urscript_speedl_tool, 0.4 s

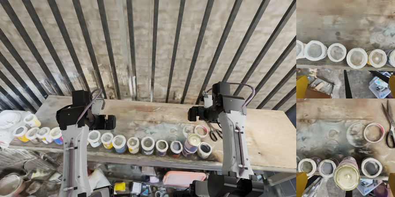R 268 571 406, -4 91 42, 100 7 -4, 94. L -211 570 372, 7 87 49, 100 -6 -3, 94. Camera 872, 1 73 68, 100 -1 0

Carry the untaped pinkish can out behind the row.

speedl(in_tool([0.034, 0.018, 0.064, -0.06, -0.12, 0.51]), a=5) # right
rq_move(0) # right
speedl(in_tool([-0.017, 0.106, 0.049, -0.34, 0.15, 0.32]), a=5) # left
rq_move(0) # left
